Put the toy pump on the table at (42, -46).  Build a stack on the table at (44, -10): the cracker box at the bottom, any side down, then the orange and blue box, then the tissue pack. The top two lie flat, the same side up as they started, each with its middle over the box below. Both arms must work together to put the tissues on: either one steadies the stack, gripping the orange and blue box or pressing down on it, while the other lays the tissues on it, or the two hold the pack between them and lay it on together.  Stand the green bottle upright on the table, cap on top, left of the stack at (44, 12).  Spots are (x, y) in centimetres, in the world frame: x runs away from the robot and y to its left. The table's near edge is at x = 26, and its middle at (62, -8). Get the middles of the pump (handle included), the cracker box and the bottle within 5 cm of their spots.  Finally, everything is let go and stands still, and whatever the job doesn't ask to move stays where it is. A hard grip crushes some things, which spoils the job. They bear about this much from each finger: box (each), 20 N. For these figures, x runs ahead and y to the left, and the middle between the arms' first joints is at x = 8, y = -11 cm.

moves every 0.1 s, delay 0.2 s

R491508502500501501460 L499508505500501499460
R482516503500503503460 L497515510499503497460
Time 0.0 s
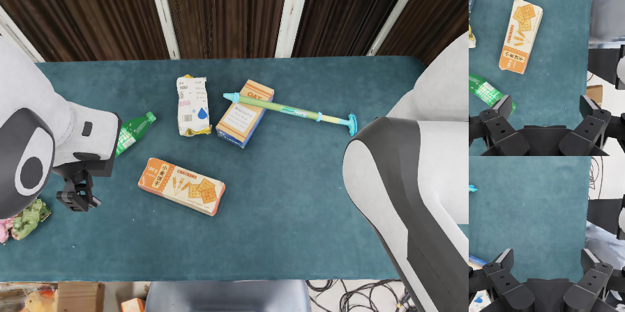C565 R559638303498600502498502400084e558555183 L437640304500600500497500400085e433554186

R465531506501505505460 L495529519499505495460
R451544508501508507468 L494542525497507492465
R439557509500509509482 L493556532496509490479
R433564510499510509494 L494564537495510489491
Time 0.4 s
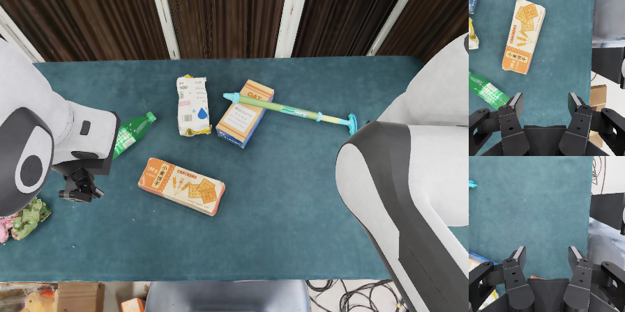C565 R552642304494600504495504400042e559554185 L435643307502600502494502400044e432553191

R431567510499511510500 L493569541494511488500
R431568511499512510500 L493570544494511488500
R432567511499512510500 L492569547494511488500
R432567511499512510500 L491568549495511489500
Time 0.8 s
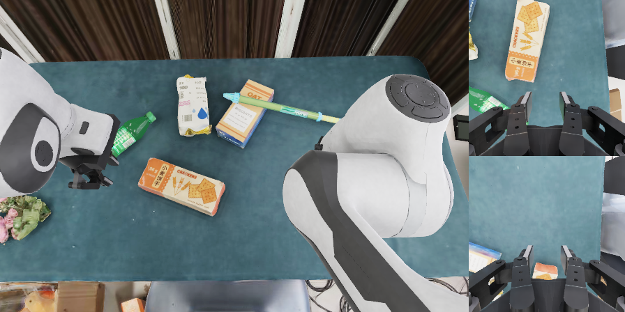C565 R529661307483598508483505402036e559550198 L432663318516599498482501402036e430548213

R433566512499512510500 L491565548495511490500
R434567512498512509500 L491563546496511491500
R441561511498510508500 L492555541497509492500
R447555512498508506500 L493548537497508493500
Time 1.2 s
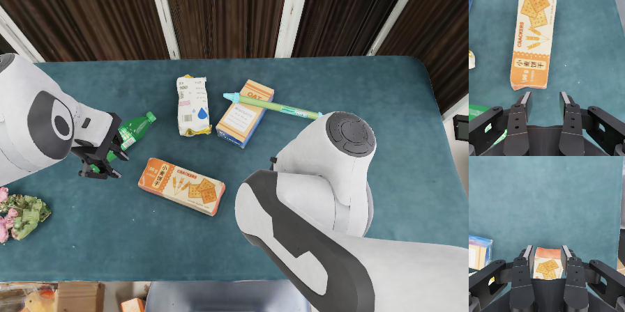C565 R512676309474596511473504404036e555547215 L430679328525596493473500404036e430549236

R459543513499505505500 L494537529498506494500
R468534513500504504500 L495528522498505495500
R481521510 L496516514499503496500
R490512508 L499508508499502497500
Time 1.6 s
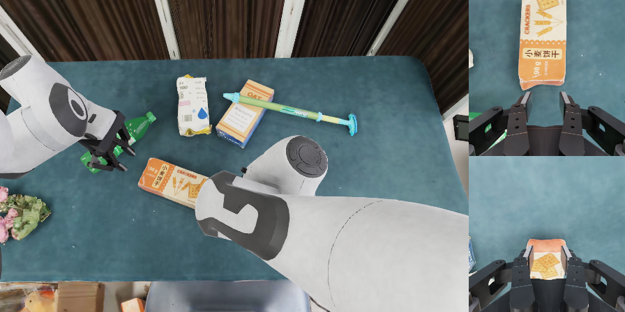C565 R498690311468594512465500406036e547549234 L428692337530595489466500406036e431554255

R495506505 L501503504499501497500
R497503503 L502501501
R498503502 L502501500
R498503501 L502502500
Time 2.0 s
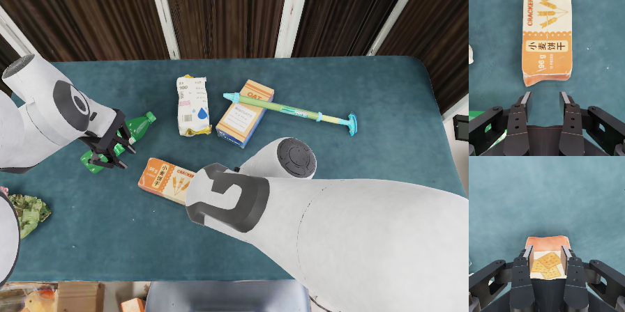C565 R496692313468594512464499407036e545550238 L427692339530595488465500406036e432556258

R498504501 L501502500
R498504500 L501503501
R498504500 L501503501
R499503501 L501502501
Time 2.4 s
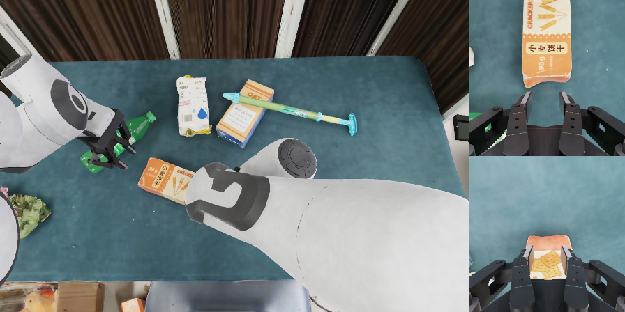C565 R496692313468594513464500407036e545550238 L427692338532594488465500406036e431556258

hold
hold
hold
hold
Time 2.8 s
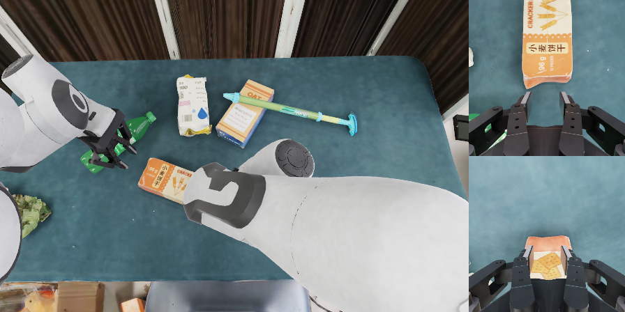C565 R496693313468594512464500407036e544551239 L428693339532594488464500407036e431557259

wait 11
R500506499 L500507500
R498513499 L502514499
R495525500 L503525498
R492535501 L504536497
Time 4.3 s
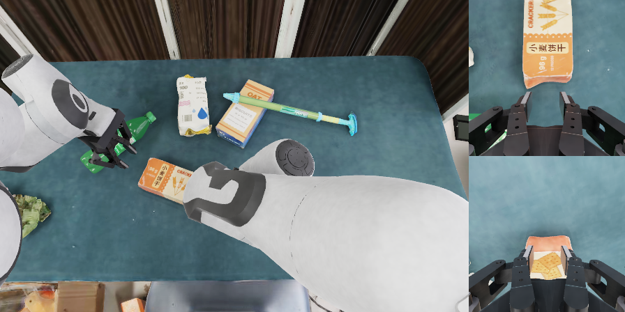C565 R496694313467594513464500407036e543551241 L428694339533594488465500406036e431557261

R488541502 L503542497
R488543504 L503544497
R487538506 L504538497
R487532508 L505531498
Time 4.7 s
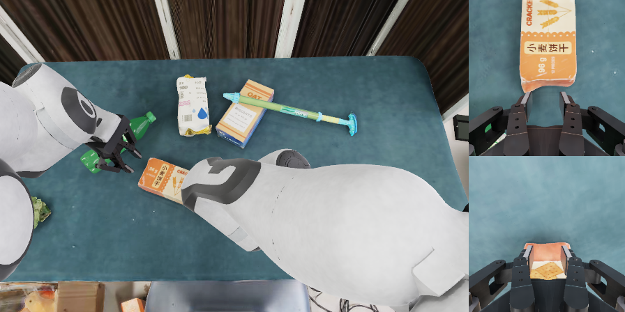C565 R495701312467594513464501407036e540554247 L430702338534593487465500406036e432560264

R484521510 L509520497
R481512511 L512511497
R479505511 L513506495
R479502509 L514504494
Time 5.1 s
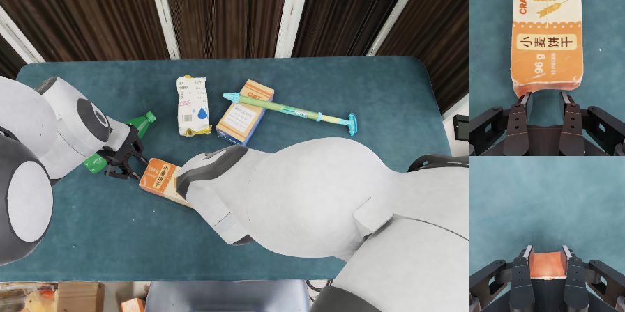C565 R492709314468594512464500407036e536559255 L433709337533593487465499406036e433562268

R479501507 L513504492
R478501507 L514503491
R477501506 L515503491
R476501506 L516502490
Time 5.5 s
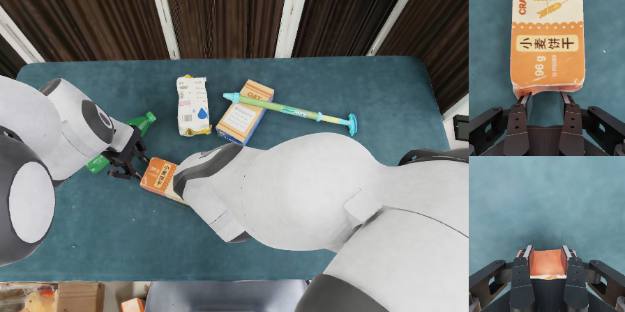C565 R492709315469594513465501406036e535559256 L433709337533594488465500406036e433563269

R476497506 L517498489
R476493506 L518494489
R476485506 L519486488
R476477505 L520478487
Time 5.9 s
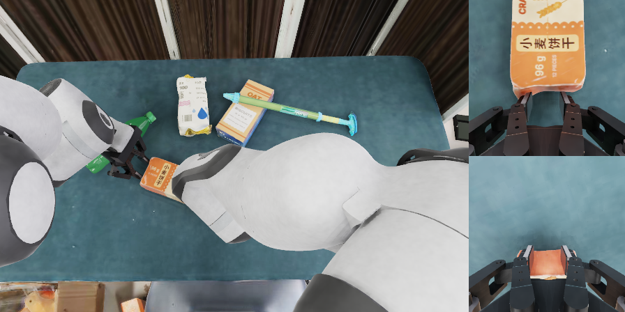C565 R491709315470594513465501406036e535559256 L433709338532594489465501406036e433562268

R476467503 L521470485
R475459501499501503500 L521466482
R475457498499500504500 L520467479496501500500
R474458496499500505500 L521472478496501500500
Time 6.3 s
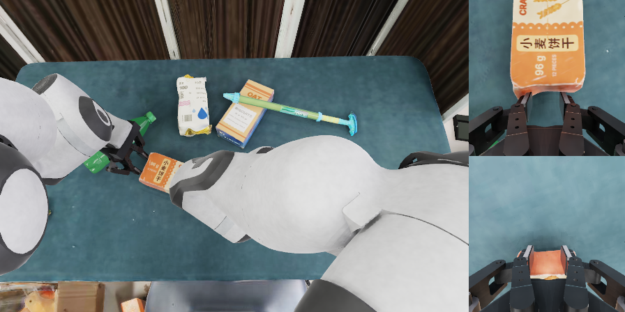C565 R491706317472595513464503407036e535558254 L433703340532594492465503406036e433560265

R475466495499500505500 L521482477495501500500
R475475495499500504500 L521491477495501500500
R475481496498500504500 L521498477495501500500
R474485497498500503500 L521501478495501501500
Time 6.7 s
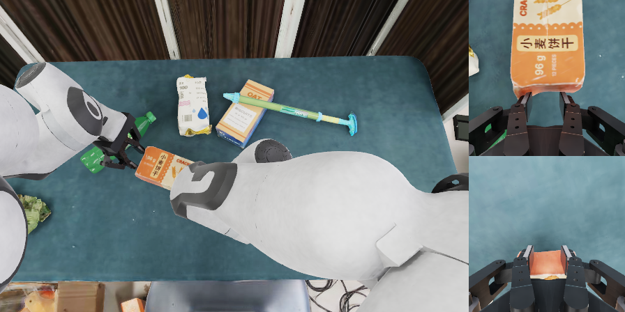C565 R491699317471595514464503407036e538555248 L433695340532594493465505406036e432557260

R474486498498500503500 L521502479495501501500
R474486499499500503500 L521501480495501501500
R474485499499500504500 L520501480495501501500
R474485499499500504500 L520501480495501501500
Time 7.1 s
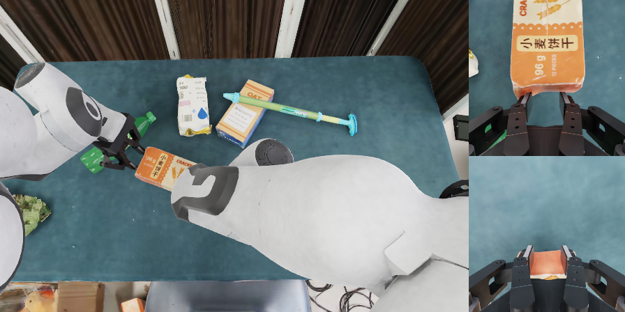C565 R491699317471595513464502407036e538554247 L433696339532594492465504406036e432556259

R474485499499500504500 L520501480495501501500
R474485499499500504500 L520501480495501501500
R474485500499500504500 L520501481495501501500
R474485500499500504500 L520501481495501501500
R485486497499497504500 L529502473495497501500
R496487495499493504500 L538503465495494500500
R512488492499488504500 L552504452495488500500
R525487491499484504500 L563503444497484500500
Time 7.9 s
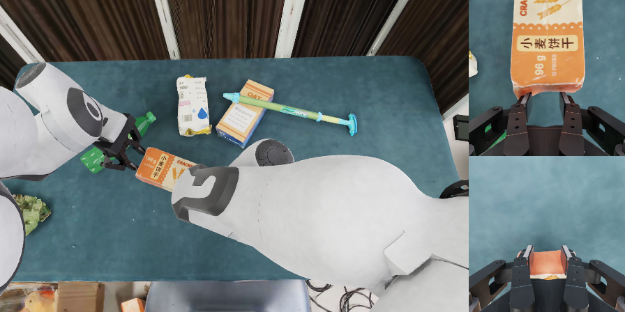C565 R493700316472595512466502406036e539554247 L434696338532594491466503406036e433556258

R534487489499480505500 L572502438497481500500
R535486487499479505500 L575500434498480500500
R527487487499480506500 L569500438498481499500
R517489488499481505500 L562501444498483499500
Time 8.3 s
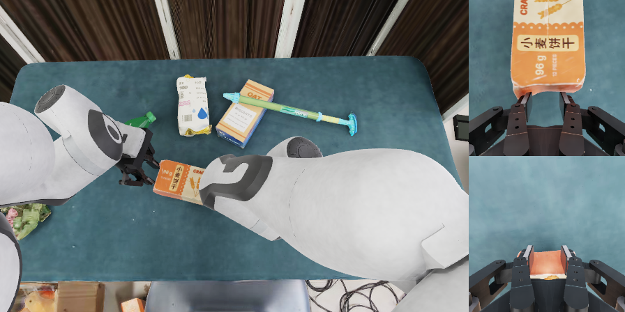C565 R512702314471595506484502401036e545553246 L450699324533594497485502401036e436553251

R501493489499485505500 L549504456498487499500
R490497491498489505500 L539507467498491500500
R481502492498493504500 L531511478498495500500
R477507493497495504500 L527514484498498499500
